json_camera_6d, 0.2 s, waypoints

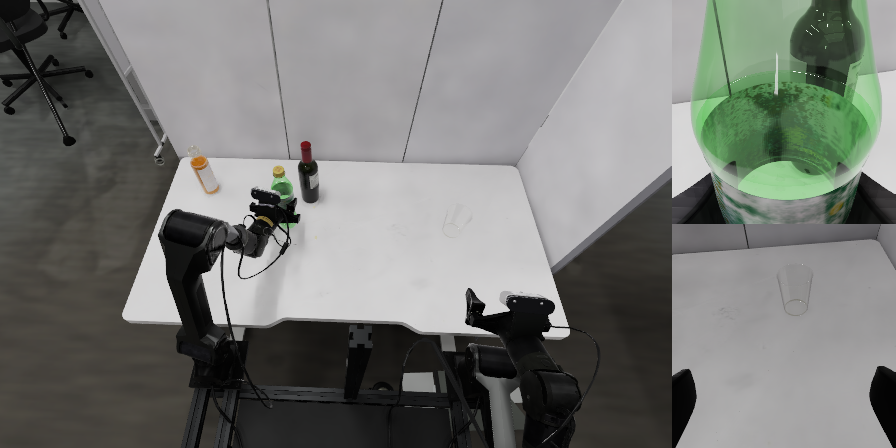R 325 149 722, 1 -48 88, 100 9 4, 99. L -150 -71 1037, 28 -56 78, 95 25 -17, 55. Camera 937, 0 -55 -84
{"right": {"position": [0.325, 0.149, 0.722], "rotation": [0.095, -0.874, -0.476, 0.995, 0.089, 0.035], "gripper": 0.099}, "left": {"position": [-0.150, -0.071, 1.037], "rotation": [0.098, -0.792, -0.603, 0.954, 0.248, -0.170], "gripper": 0.055}}

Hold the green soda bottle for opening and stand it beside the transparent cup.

{"right": {"position": [0.325, 0.149, 0.722], "rotation": [0.095, -0.874, -0.476, 0.995, 0.089, 0.035], "gripper": 0.099}, "left": {"position": [-0.151, -0.073, 1.032], "rotation": [0.097, -0.801, -0.591, 0.956, 0.241, -0.169], "gripper": 0.039}}
